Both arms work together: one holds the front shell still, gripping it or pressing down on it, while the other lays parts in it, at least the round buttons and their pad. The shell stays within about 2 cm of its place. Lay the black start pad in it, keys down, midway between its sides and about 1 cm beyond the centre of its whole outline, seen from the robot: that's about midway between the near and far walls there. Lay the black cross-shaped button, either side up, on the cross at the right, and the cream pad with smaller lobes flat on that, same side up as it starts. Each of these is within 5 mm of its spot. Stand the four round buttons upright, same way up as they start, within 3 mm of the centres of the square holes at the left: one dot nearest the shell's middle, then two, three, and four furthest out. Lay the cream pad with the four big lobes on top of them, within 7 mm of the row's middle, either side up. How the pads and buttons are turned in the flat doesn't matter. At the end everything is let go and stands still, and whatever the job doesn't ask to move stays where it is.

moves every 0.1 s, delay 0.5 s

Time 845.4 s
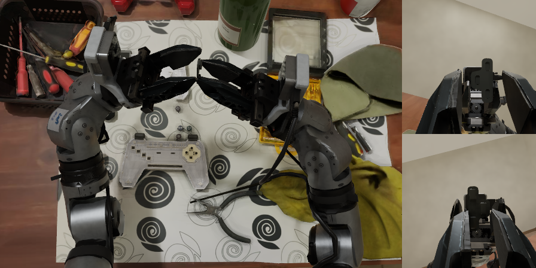C578 R499629296418449525511528595020e551668243 L499627297583444506488472405037e460668251

L500499501500500500494
L500500500500500500504
hold
hold
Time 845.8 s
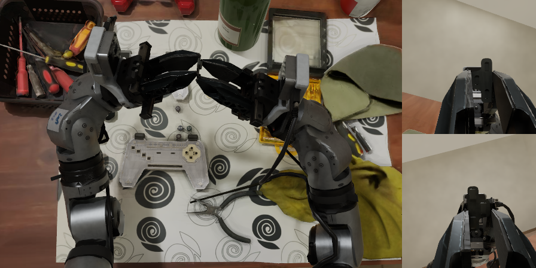C578 R499629296418449525511528595020e551668243 L499627297583444506488472405020e460668251

hold
R500500500500500500515
R500500500500500500515
R500500500500500500509
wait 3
R509501499 L490501500
R518503498 L480502501500500501500
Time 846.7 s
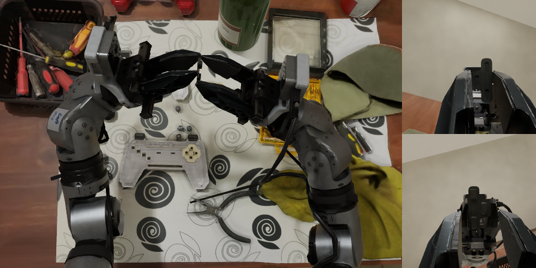C578 R499629296418449525511528595033e551668243 L499627297583444506488472405020e459668251

R519517494497504493500 L479518498501501512500
R514529490495508486500 L483533493503503521500
R503541486492511478492 L491548489504504531500
R495546485491513473492 L495553487504505535500
R490551484489514469490 L495554487505504538500
R489553484489515469493 L495553486506505538500
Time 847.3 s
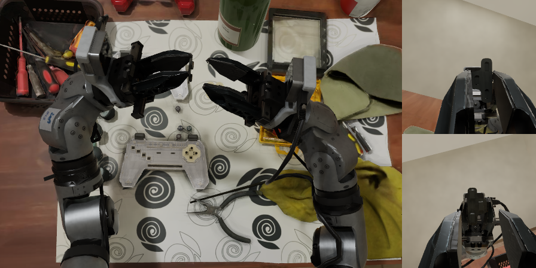C578 R502631295417450526512529595033e553669241 L495628297584447505489472405020e456667251

R491553484489515469491e505505485 L495553486506505538500e476488491
R492554485489516468494 L493552487506505538500e477486491
R494555485488516468492 L493551486506505537500
R495557485488516468494 L495550486506505536500
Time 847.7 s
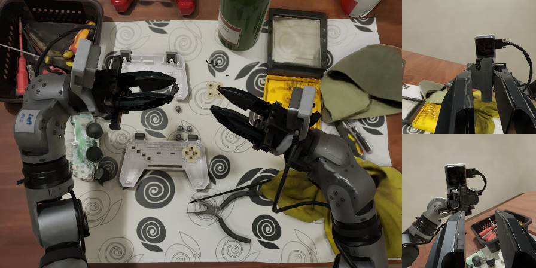C578 R504646290412477542533534588025e561671232 L491643293598480499494474404020e446664249

R494559482487515468494 L492551488507504538500
R495559482487515468500 L490552489507504538500
R496559482488514470493 L489552491507503534500e493491497
R498559483489513472495 L490550493507502529500e495494498
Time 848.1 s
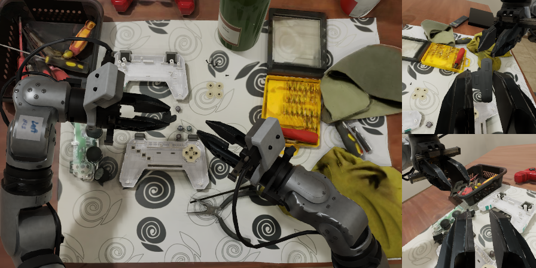C578 R500664285420517558560528575014e562673227 L488662288596528492498480402020e438660247

R501551490493508481500 L493542497504500517500
R503543494496504490500 L497533501503499507500
R505529500499503495500 L497517506503498501500
R502517501 L498505507502498500500
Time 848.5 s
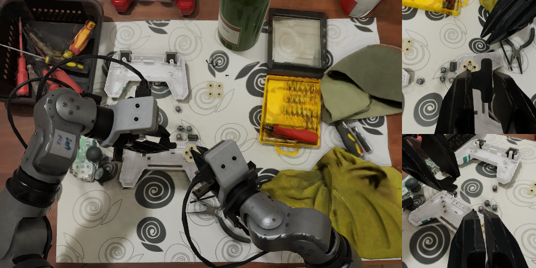C578 R496683279444551566580512558003e555677229 L486681282572568489497487401020e435658245

R501509501 L498498507502498500500
R501506500 L498497507502498500500
R502504499 L498496508503498499500
R502504499 L498495508503498499500
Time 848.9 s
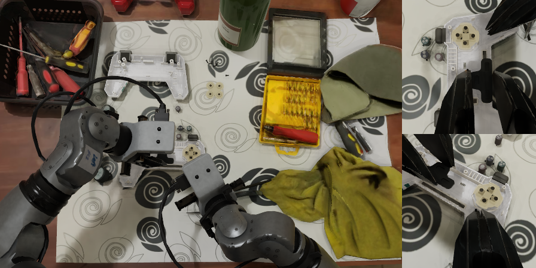C578 R496699275461566564586501551000e548680227 L484696278556582489496489401020e435658244

R502504499 L499495506503498499500
R502503500 L499497503
R502503499 L500499502
R502503499
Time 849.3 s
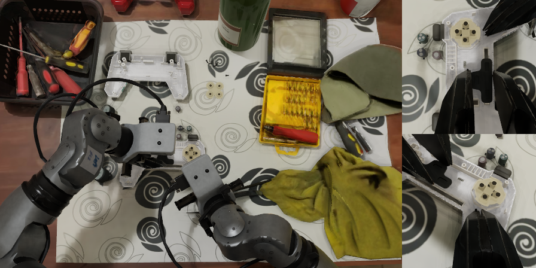C578 R496701276462566565586500551000e549680226 L484698279556582489496489401020e435659244

R501502499
R501502499
R501502499
R501502499
